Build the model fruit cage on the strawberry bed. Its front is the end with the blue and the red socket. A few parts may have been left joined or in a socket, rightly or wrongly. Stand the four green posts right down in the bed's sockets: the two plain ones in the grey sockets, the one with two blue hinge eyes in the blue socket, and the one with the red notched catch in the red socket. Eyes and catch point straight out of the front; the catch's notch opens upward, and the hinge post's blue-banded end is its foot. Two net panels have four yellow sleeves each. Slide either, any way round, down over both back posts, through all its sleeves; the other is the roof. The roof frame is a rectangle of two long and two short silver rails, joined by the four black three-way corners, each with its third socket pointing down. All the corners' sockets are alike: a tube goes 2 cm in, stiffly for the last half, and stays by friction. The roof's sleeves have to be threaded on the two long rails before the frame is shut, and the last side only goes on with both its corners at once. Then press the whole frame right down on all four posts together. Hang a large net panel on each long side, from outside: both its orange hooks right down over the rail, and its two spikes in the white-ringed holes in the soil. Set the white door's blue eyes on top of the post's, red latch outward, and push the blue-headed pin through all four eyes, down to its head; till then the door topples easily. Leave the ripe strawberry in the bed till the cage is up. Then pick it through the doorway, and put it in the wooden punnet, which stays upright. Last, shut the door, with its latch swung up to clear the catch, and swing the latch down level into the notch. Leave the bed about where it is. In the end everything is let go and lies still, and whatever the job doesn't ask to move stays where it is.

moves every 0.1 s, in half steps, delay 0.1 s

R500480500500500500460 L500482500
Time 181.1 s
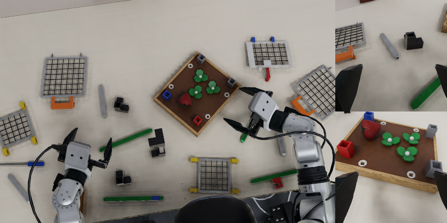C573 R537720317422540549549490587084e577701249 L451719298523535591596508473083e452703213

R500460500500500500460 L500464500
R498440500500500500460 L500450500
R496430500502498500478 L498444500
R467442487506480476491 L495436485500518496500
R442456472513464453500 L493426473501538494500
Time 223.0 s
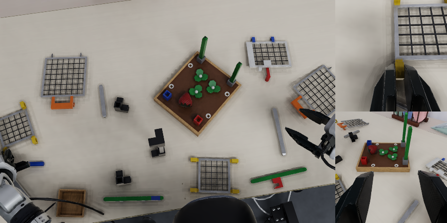C573 R564691299428529563565499576040e594679225 L392733290472568568592499538009e441693235

R500500500500500500495 L502500500500500500492
hold
hold
hold
R460510482509488535500 L502480500
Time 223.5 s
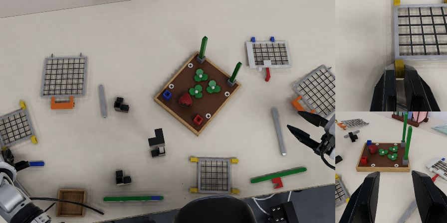C573 R564691299428529563565499576036e593681224 L392733291472567568592500538009e441693235

R421520464518476568500 L502458500
R392524452522468590500 L515436534507516513492
R387526447524464591500 L528422567514530525492
R404526455519468576500 L551414597519546536492
R417526460516472560500 L566406611522554544492
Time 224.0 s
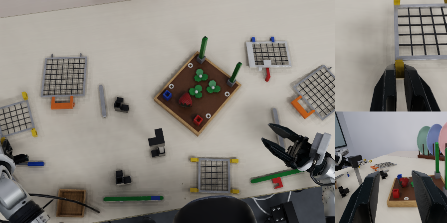C573 R546695291418469548544520587036e583700223 L397721300475561576597509525009e441692236

R448518473509482531500 L582406608524558548492
R471510485503490512500 L593406603524558548492
R485502491500494500500 L608408593524560546492
R489500493 L619412584522560544492
R488500495 L628418568524560544492
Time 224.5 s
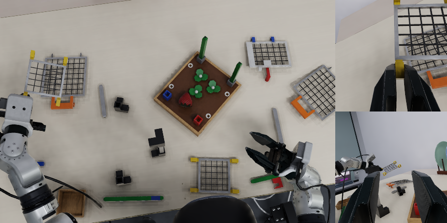C573 R541697289421457543536523590036e575707224 L415703320494542590592538489009e441691241

R488500495 L637420559524560544492
R490500495 L646426544526560545492
R494498497 L654432533526562543492
R496498500 L657440515526562543492
L662444505524564542492
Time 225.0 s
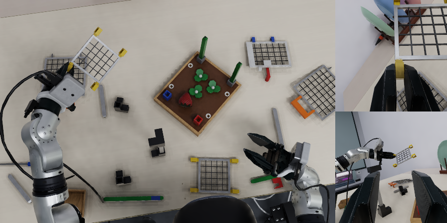C573 R540697288420457541535523591036e575707224 L445688331525529592562569462009e443688246

L664454487526564543492
L663462475526566543492
L661474459526568543492
L660478447526568543492
L651492430526570545492
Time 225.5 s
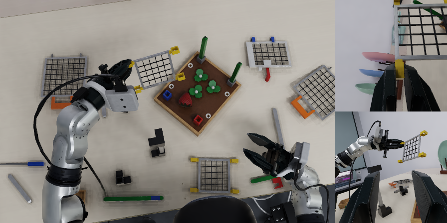C573 R539697288420457541534523591036e575707224 L480680327560528575513589457009e444686251

L646502418528570545492
L632516406528572547492
L620524397528572547492
L589524408522560538492
L566522424519548530492
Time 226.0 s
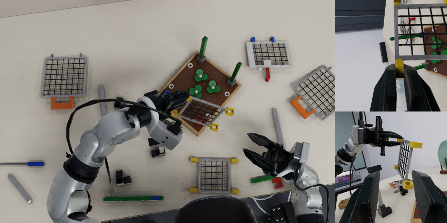C573 R539697288420457541534523591036e575707224 L510683308580542543462591482009e447684256

L534508459511526515492
L516498483506512505492
L506490499
L504488502
L504488504
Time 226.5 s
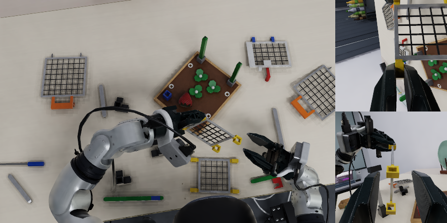C573 R539697288420457541534523591036e575707224 L516686300581549532450586494009e448683257

L504486504
L501488506
L500492504
L500494504
hold
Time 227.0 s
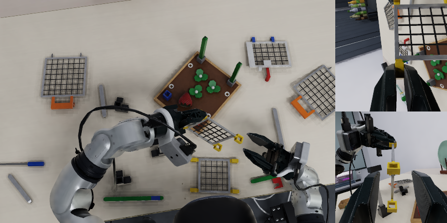C573 R539697288420457541534523591036e575707224 L516685301582548532451587495009e449683258

hold
hold
hold
R485494505
R471488509498498502500
R465486511
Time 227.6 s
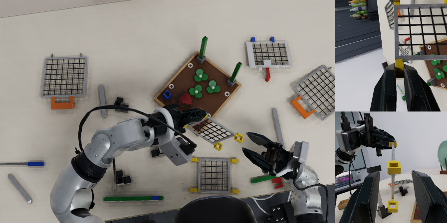C573 R538696289420457541534523591036e575708224 L516685301582548532451587495009e449683258

R469486511
R477490510
R481492508
R489496505
R494498501
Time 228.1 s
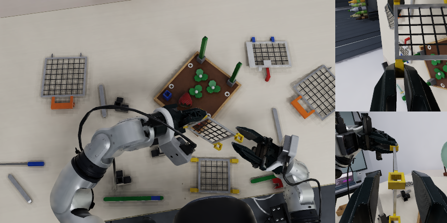C573 R532694291420457541534524591036e574709226 L516685301582548532451587495009e449683258

hold
hold
R498500500500500500465
R500500500500500500465
R500500500500500500480
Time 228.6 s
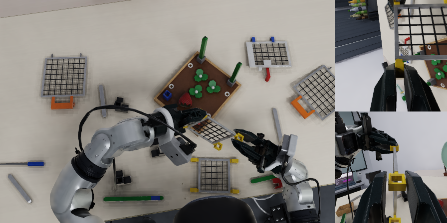C573 R532694291420457541534524591018e574709227 L516685301582548532451587495009e449683258

R500500500500500500486
R500500500500500500486
R500500500500500500486
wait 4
L498500500500500500540
L498500500500500500540
L498500498500500500540
L496500498500500500540
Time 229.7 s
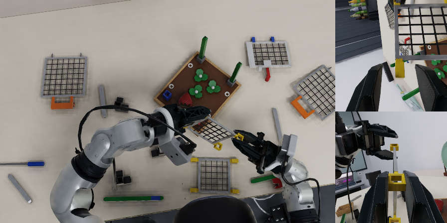C573 R532694291420457541534524591016e574709227 L516685301582548532451587495044e448683257

L481490492500500500532
L469482485500500500517
R503468534504500482490 L453472485491494493500
R504436567507498465490 L445466491483488486500
R509422595509504453490 L421470507461470470500
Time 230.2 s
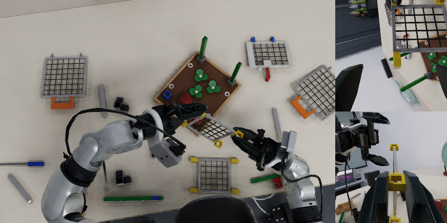C573 R531689296414465538534517592016e576705233 L508681300581547534453588489082e444681253

R516426608506512454490 L406474521444456456500
R521442621502526460490 L391488524433446447500
R524452627497534464490 L384496519431442447500
R524472627493540469490 L377508502431444447500
R526482627490544475490 L376514492431444445500
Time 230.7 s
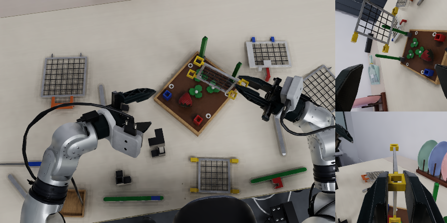C573 R532675318412488547547501588016e582693253 L486681303580540545493581441082e437680241

R524500607489540485490 L378518476431446441500
R522510584491532491490 L379518464433448439500
R518510548494520495490 L384518449438450438500
R514500523498510498490 L391516439442452438500
R509492509 L417510444455462447500
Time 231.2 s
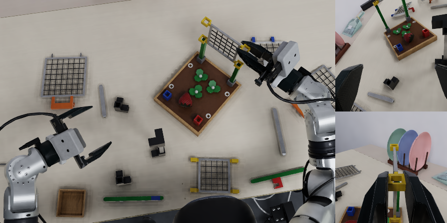C573 R535676336424501565565500576016e577687263 L459690294574535557550529418082e433677223

R509488507 L438504454468472457500
R507488507 L466500473484486474500
R507488507 L483498488493494489500
R506490505 L496498496
R506492503
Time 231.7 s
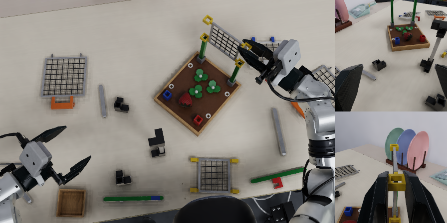C573 R535676337425501566566500575016e577687263 L449691287572529563566501425082e434677215

R504492500
R504492500
R502494500
hold
hold
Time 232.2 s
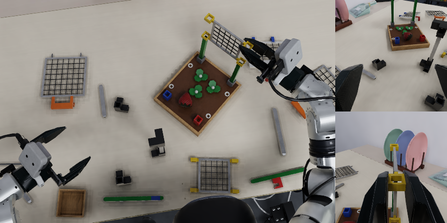C573 R536675337425500566566500575016e577687263 L449691287572529563566500425082e434676214

hold
R500502500502502500490
R500504500
hold
R498506500
R498506500
R498506500
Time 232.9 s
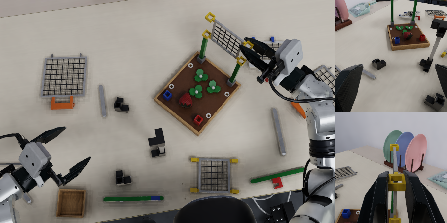C573 R536674337425499567567499575016e577687263 L449691287572530563566500425082e434676214

R498504500
hold
R500510500
R500518500
R500522500
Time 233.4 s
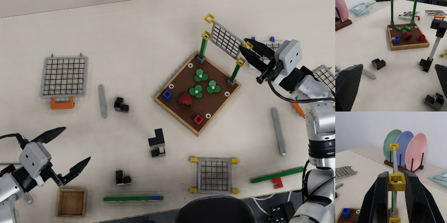C573 R536676337425499567567499575016e577688263 L449691287572530563566500425082e434676214

R500522500
R500528500
R498532500
R500540502
R500544502
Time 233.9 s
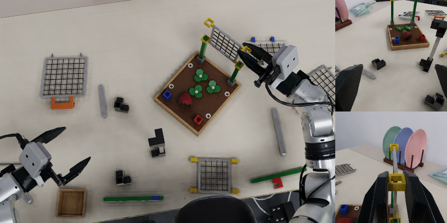C573 R536682337426499567567499574016e576691261 L449691287572530563566500425082e434676214

R500548502
R500548500500498500490
R500548500
R500550500
R498550500
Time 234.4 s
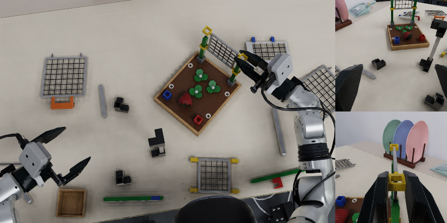C573 R536690337426498567567500574016e574694260 L449691287572530563566500425082e434676214

R500546500
R500534500
R500530500
R498528498
R498530500
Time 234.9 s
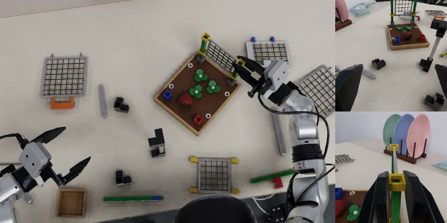C573 R536697337425497566566499575016e572696260 L449691287572530563566500425082e434676214

R498534500
R500534500492500495490
R498532498492500495490
R500526498
R500528498
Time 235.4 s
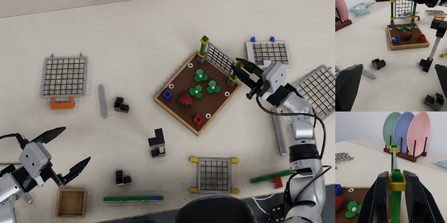C573 R536700337425497566566498575016e571697260 L449691287572530563566500425082e434676214

R500526498
R500518500
R498514500
R498512500
R498512498
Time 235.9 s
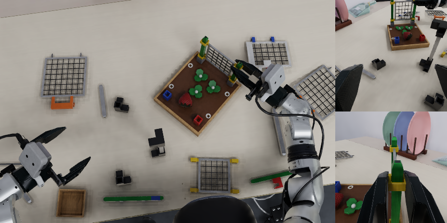C573 R536702337425497566566499575016e570698261 L449691287572530563566500425082e434676214

R498512498
R500508498
R500506498
R500506498
R502504500
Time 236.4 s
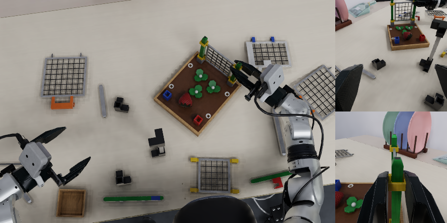C573 R536703337425499566566499575016e570698261 L449691287572530563566500425082e434676214

hold
hold
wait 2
R500500500500500500518
R500500500500500500518
R500496498502500502514
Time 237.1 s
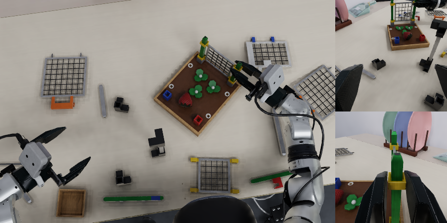C573 R536704337425501566566500575031e570698260 L449691287572530563566500425082e434676214

R500492498
R507492493
R513492487
R520490482
R522486480
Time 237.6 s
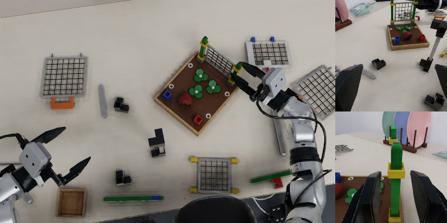C573 R538706335425502567567499575033e572698259 L449691287572530563566500425082e434676214

R522482476502496502500
R523480472502494502500
R510478457500486496500
R497478443499478492500
R468486419497468488500
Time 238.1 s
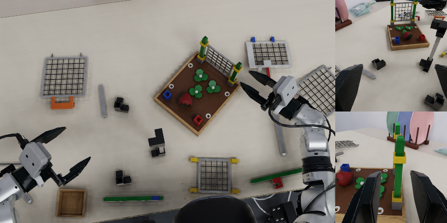C573 R543705326421507561561497579033e578697252 L449691287572530563566500425082e434676214

R445494400495462485500
R419506384496458484500
R405512376496458484500
R399520376495462485500
R399524378496464484500
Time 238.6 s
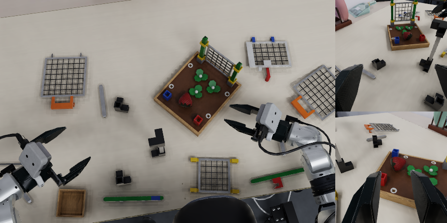C573 R529707305409520538537495593033e584696244 L449691287572530563566500425082e434676214

R397530382496468484500
R397536382496470484500
R394542385495472485500
R392546385495474485500
R392546391495476487500
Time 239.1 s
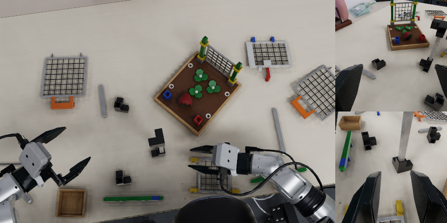C573 R507715279406532514514496599033e583698241 L449691287572530563566500425082e434676214

R394550393495478487500
R412544413497482490500
R430536429497486492500
R462520458498492496500
R484510480
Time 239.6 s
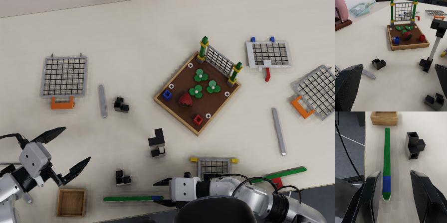C573 R487724261408539501500498600033e572707245 L449691287572530563566500425082e434676214

R497502494
R496498496
R496498496
R496496496
R496496496
R496498498
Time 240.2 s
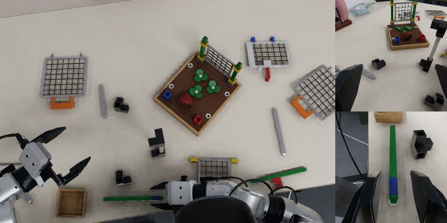C573 R486725260409541500499498600033e571707245 L449691287572530563566500425082e434676214

R496498498
hold
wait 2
R490512497498500500496
R482524496
R480528498
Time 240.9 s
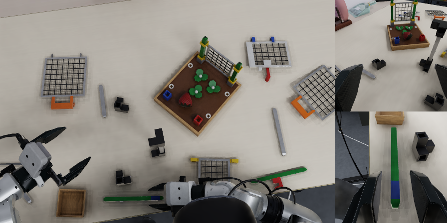C573 R485725259408540499499498600031e570708245 L449691287572530563566500425082e434676214

R482528500
R486522501
R488516501
R494508501
R496502502
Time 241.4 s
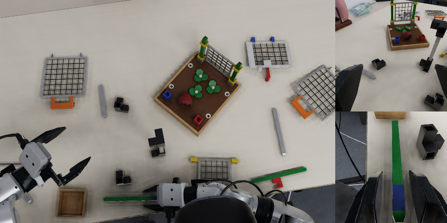C573 R481730259408540499499499600030e566710244 L449691287572530563566500425082e434676214

hold
hold
R500500502500500498471 L500500500500500500460
R500500502502500498471 L500500502500500500460
R500500500500500498486 L500500500500500500460
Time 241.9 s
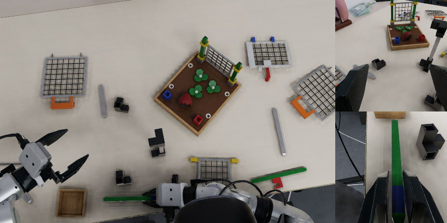C573 R481730259409540499499499600013e566710244 L449691287572530563566500425059e434676214

R500498500500500500492 L500500500500500500478
R500500500500500500492 L500500500500500500491
R500498500500500500492
hold
hold
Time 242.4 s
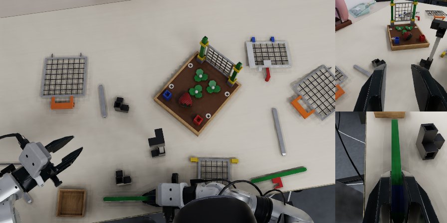C573 R481730259409541500499499600010e566710245 L449691287572529563566500425028e433676215

hold
R500480500 L548478503497518492500
R500460502 L594454503496536482500
R519438512499500506492 L628440502494548475500
R538428522499500512492 L633444499491550473500
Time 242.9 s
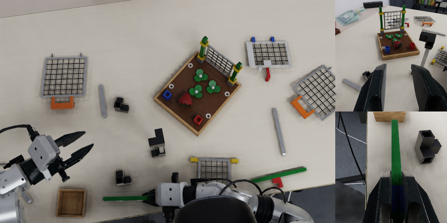C573 R482727260409541500499498600010e567709245 L458685288581525553556497417028e433675219

R565414534490492525492 L633448499488550475500
R581404540478486536492 L631452498486550475500
R575386555470498557492 L631456498484550476500
R562374566467514571492 L629458498484550476500
R584396568462530565492 L625458500484548478500
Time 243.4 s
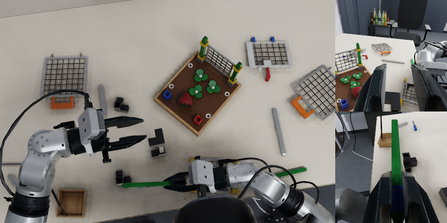C573 R495708267402518493494511599010e577703243 L489669289598508516517490402028e435675238

R614422565459536552492 L618458503484546480500
R617418561475534548492 L594468505487536485500
R603394562495534550492 L572476507491526489500
R569372559519532556492 L538490506494514495500
R543366556529530557492 L518496502498506500500
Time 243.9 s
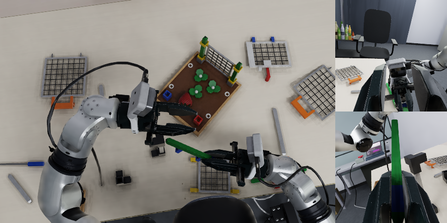C573 R517686281405474518510529595010e581703233 L511660290599493486485482403028e445676258

R526386545529524549492 L506502501
R521414534522520538492 L506500499
R516456520510512521492 L506500499
R511480511503508510492 L506500499
R507496507 L506498499
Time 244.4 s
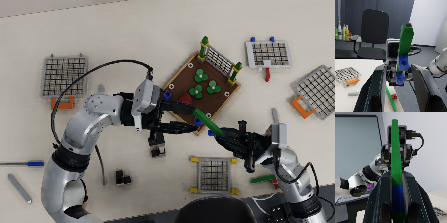C573 R519669286418448522515517597010e576706236 L511660290599494486485481403028e447676259

R506498505 L504498498
R506498505
R506498503
R506498503
R504500502
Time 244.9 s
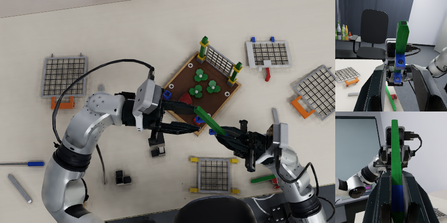C573 R520668287418447523516517597010e576706236 L512660290599494486485481403028e447676259

hold
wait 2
L516498498
L533496495502500500500
L539496494
L535496493
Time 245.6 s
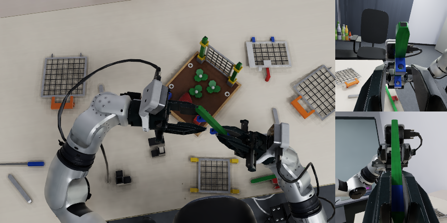C573 R520668287419447523516517597010e576706236 L517660290599495486485483403028e448676261

L527496495
L521496494
L512498497
L504498498
hold
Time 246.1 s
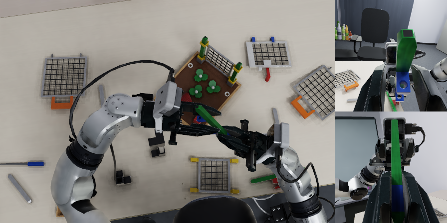C573 R520668287419447523516517597010e576706236 L521660289599496486486483402028e451677262

hold
hold
hold
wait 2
L500498500500502500472
L500500500500500500472
